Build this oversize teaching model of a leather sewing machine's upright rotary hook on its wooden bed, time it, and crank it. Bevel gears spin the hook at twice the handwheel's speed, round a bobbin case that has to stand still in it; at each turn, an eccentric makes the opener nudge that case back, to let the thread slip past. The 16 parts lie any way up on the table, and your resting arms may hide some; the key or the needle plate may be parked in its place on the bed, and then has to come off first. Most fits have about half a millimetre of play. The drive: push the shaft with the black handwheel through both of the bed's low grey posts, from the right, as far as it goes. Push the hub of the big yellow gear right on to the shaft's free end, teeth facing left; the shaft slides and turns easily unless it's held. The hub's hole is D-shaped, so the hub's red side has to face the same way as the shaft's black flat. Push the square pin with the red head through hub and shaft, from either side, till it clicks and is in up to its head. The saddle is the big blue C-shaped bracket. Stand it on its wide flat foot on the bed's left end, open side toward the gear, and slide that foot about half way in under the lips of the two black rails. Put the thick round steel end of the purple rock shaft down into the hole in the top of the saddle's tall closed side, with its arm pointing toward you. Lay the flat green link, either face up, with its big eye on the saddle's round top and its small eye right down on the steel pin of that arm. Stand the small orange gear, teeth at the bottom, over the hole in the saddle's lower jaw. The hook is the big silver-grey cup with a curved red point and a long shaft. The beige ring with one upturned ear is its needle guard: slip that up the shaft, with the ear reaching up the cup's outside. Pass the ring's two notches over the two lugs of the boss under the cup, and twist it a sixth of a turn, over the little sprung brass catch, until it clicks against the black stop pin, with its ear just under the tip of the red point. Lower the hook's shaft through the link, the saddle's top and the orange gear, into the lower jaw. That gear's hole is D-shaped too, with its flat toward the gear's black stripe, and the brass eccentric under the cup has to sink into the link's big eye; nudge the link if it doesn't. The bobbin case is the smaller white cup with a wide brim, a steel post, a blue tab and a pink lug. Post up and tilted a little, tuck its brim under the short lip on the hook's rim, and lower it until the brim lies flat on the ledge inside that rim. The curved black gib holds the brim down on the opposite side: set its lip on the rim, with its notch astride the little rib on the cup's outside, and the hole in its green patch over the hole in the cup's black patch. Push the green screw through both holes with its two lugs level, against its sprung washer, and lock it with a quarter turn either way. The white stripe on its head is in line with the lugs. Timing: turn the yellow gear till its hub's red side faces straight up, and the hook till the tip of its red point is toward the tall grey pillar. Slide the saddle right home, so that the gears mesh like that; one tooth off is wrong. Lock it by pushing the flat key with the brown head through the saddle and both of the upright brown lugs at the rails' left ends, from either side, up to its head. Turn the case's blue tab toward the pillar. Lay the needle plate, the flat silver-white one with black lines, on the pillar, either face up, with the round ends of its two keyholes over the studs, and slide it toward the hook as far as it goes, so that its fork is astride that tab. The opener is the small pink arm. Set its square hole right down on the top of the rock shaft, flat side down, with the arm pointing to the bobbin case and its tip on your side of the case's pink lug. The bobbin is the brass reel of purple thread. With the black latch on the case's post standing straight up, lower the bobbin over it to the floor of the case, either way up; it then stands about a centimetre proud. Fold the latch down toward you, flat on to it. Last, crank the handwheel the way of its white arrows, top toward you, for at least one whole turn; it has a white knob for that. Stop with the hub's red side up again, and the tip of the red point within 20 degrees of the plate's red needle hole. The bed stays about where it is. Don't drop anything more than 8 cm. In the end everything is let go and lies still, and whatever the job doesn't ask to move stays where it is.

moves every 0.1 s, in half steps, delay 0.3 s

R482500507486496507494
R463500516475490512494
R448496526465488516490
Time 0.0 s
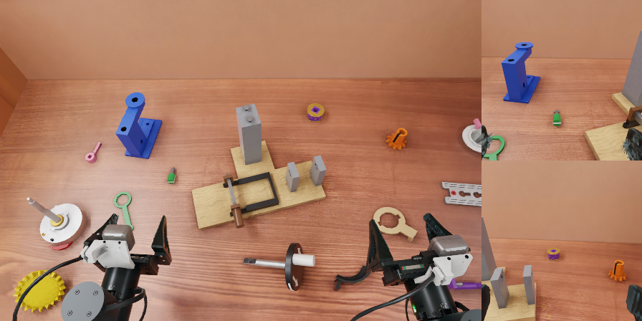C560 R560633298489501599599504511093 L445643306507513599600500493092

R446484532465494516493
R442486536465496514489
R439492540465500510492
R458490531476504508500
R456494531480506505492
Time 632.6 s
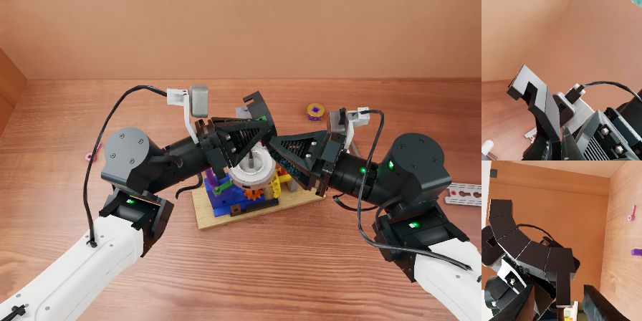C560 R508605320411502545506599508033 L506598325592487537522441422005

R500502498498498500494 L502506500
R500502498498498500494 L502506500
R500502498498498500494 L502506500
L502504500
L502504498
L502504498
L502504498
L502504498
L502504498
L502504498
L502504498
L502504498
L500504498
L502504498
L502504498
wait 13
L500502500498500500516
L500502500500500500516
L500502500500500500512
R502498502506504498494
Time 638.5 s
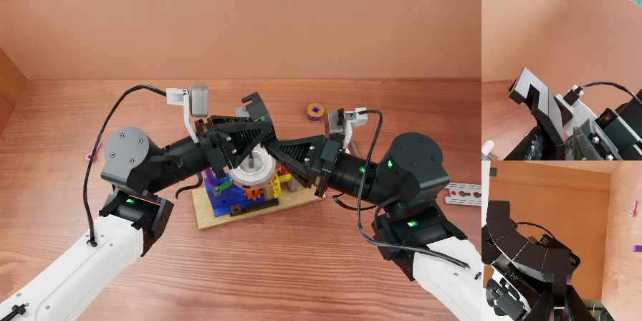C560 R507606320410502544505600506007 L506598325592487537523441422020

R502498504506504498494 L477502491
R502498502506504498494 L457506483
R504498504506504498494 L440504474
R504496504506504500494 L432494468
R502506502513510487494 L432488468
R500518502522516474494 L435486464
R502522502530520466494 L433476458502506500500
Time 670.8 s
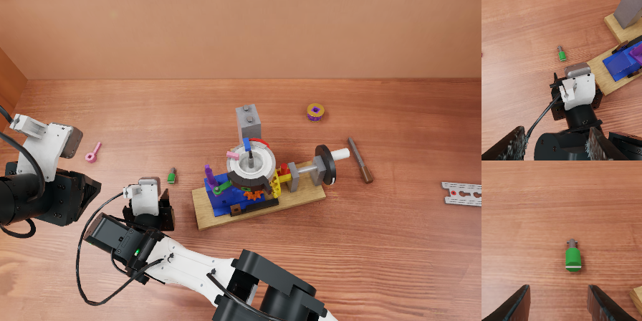C560 R442671332498543590600505500039 L433612309518582555596499471042

R520540497499504488500
R520538497499504490500
R518536497499504490500
R518536497499504490500
R518536497499504490500
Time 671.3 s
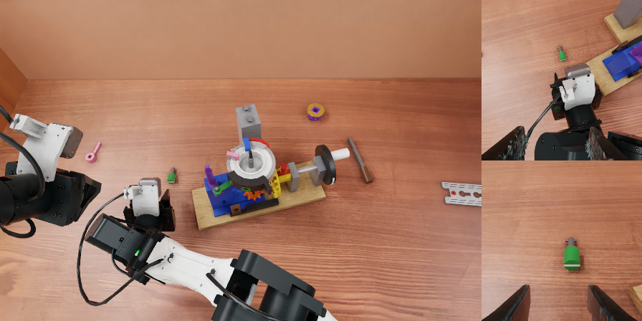C560 R442672332498544590600504500039 L433612309518582555596499471042

R518536497499504490500
R518536497499504490500
R516532497499502492500
R512520497500502494500
R508510497
R504504500
R504504500
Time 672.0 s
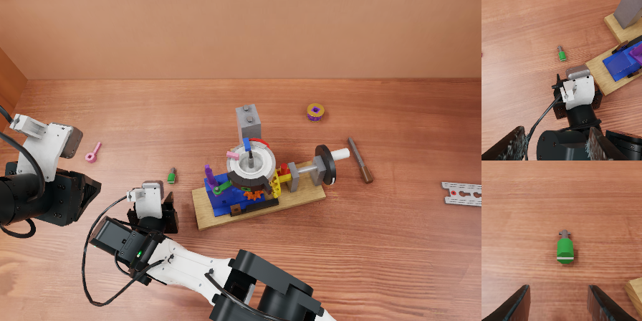C560 R444676331501544590600500499039 L433612309518582555596499471042

R504506500
R504506498
R504506498
R504504498
R504506498
R504506498
R504506498
R504506498
R502506498
R502504500
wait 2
R501514522
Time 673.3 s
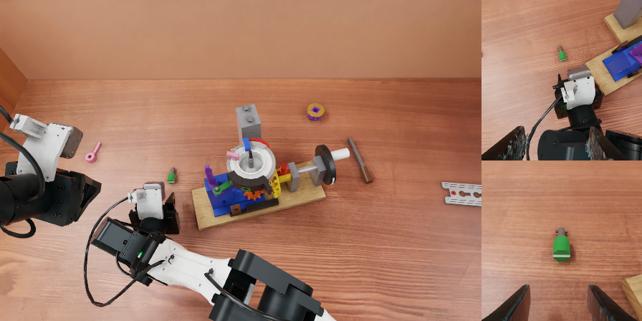C560 R444677331502544590600499499039 L433612309518582555596499471042

R503524542
R502528554498498500500
R495512542
R482494535498494506500
R472484530501492508500
R472490528501492508500
R480496527500494504500
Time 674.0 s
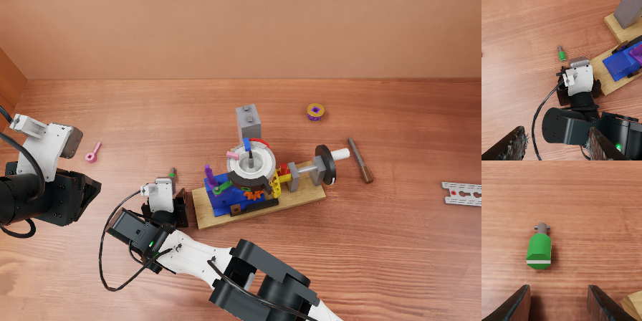C560 R448684339505545589600497496039 L433612309518582555596499471042

R484496527500494504500
R482494523500494504500
R483496521498494504500
R483498521498494504500
R485500519498494502500
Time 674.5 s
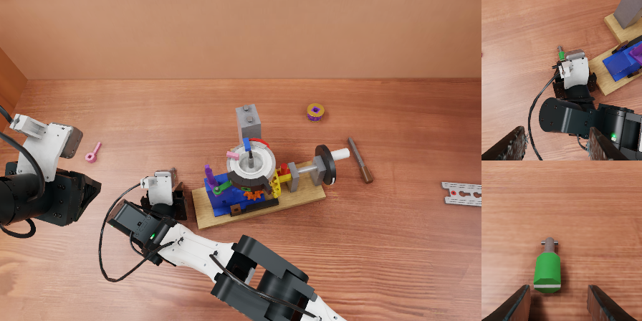C560 R447684343504544590600499497039 L433612309518582555596499471042

R487500513498494502500
R487500509498494502500
R486500507498494502500
R486500505498494502500
R486500505498494502500
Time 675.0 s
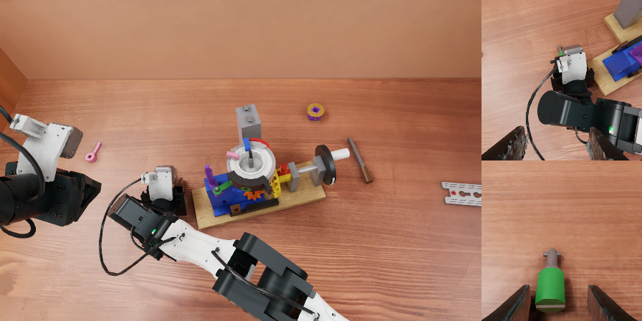C560 R446685345503544590600500497039 L433612309518582555596499471042

R486500505498494502500
R486500505498494502500
R486500505498494502500
R488500505
R490500503
R494500500
R496500500
R496500498
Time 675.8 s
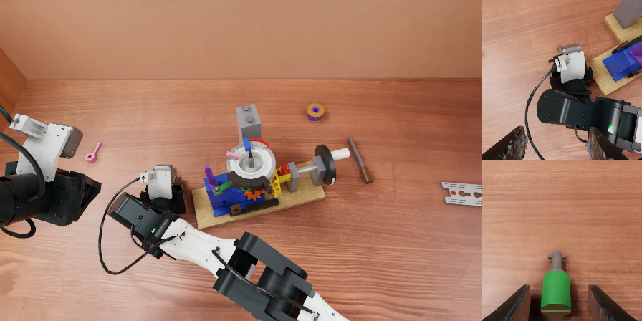C560 R445685346502545589600500498039 L433612309518582555596499471042

hold
hold
hold
R496500498
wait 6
R498500500500500500461
R498500500500500500461
R502500500500502498485
R504500500500502498485
R504500500500502498485
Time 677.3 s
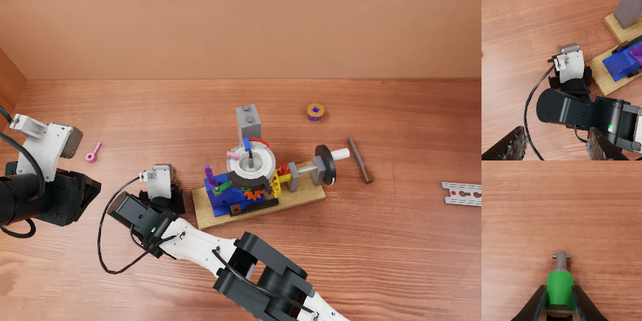C560 R444685346500545589600501500017 L433612309518582555596499471042

R506500500
R504500498
R504500498
R506500500
R504500500
R504500498
R504500500
R506500500
R506500500
R506500498
R506500498
R506500498
R506500500
R506500498
R506500498
R506500500
R506500498
R506500498
R506500498
R506500498
R506500500
R506500500
R504500500
R506500498
R504500498
R506490500
R506482500
R504474500
R504464500
R504456500
R502448500
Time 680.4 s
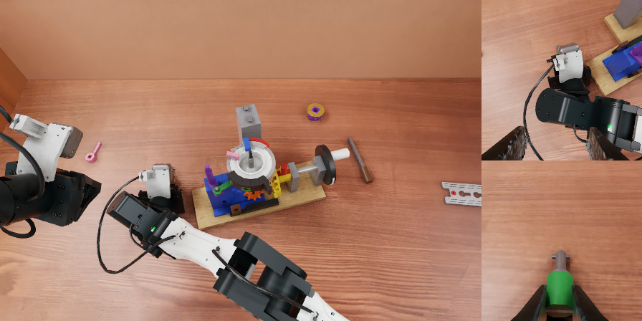C560 R444685346500546589600500500016 L433612309518582555596499471042

R501440492
R499428482504502504490
R509404453504504506490
R519378427505510508490
R518354407509512511490
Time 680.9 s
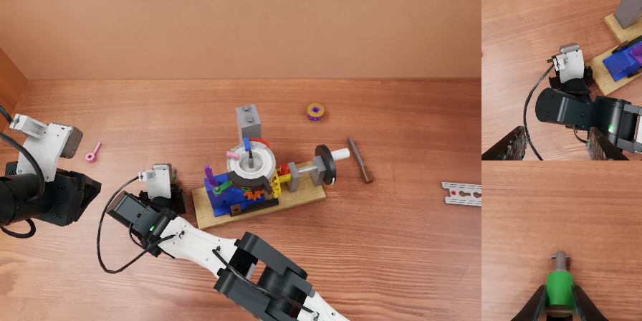C560 R446684345502548588600496500016 L433612309518582555596499471042

R502362436515510519490
R510360439517512521490
R527370430515514515490
R541368419515516511490
R536352411521516517490
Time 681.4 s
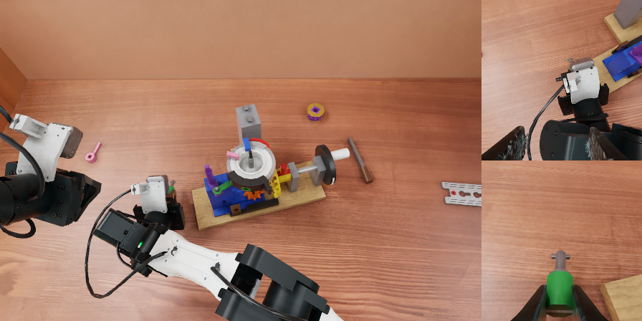C560 R448672330504550587600494499016 L433612309518582555596499471042

R520372439521512521490
R524376438524512522490
R546394445521512517490
R567402445523512513490
R563402450525510516490
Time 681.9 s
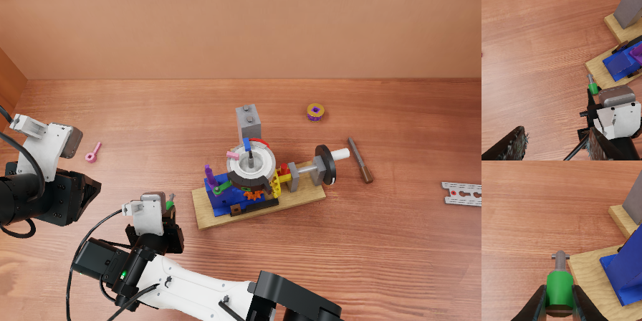C560 R453658314508547588600494495016 L433612309518582555596499471042

R574414461525510514490
R584430472525510514490
R589442482525510512490
R592452490523510513490
R586456494523508511490
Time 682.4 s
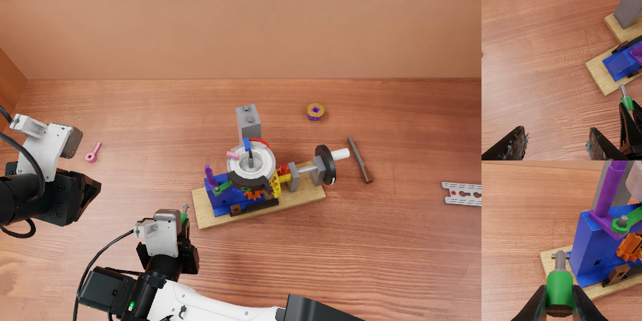C560 R467651305512541590599494490016 L433612309518582555596499471042

R580460499521508509490
R570462501518508507490
R550460505514506505490
R545460509514506505490
R541460509514506505490
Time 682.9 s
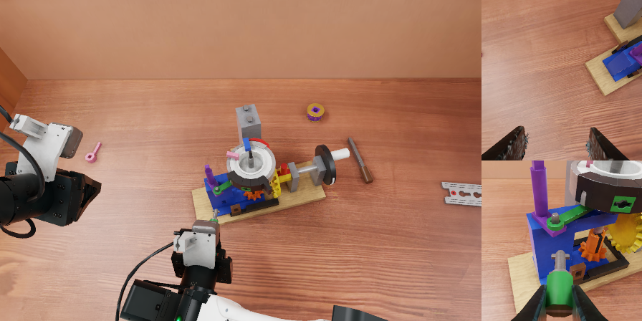C560 R481651303513535593599498487016 L433612309518582555596499471042

R543462509514506503490
R541462507512506503490
R537462508512506501490
R535460508512506503490
R533462508512504505490
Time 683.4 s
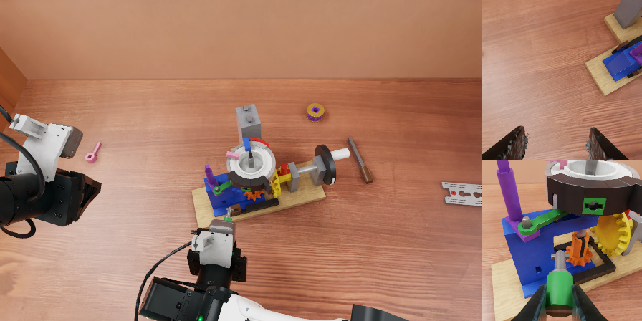C560 R486652304514533593599499486016 L433612309518582555596499471042

R534462506512504503490
R530462504512504501490
R524462504510504501490
R520462503510504503490
R518462503510506505490
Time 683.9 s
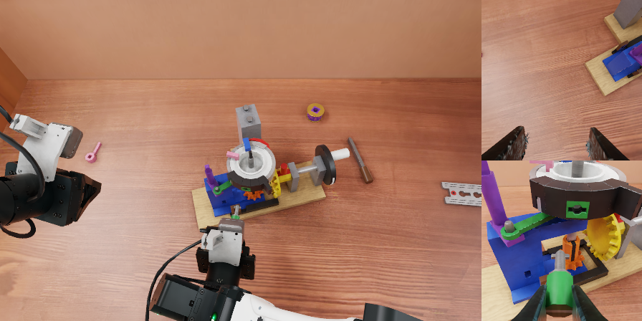C560 R490652305514532594599499485016 L433612309518582555596499471042

R518462501510506505490
R518462503511506507490
R516462503511506507490
R516462501511504507490
R516462501511504507490
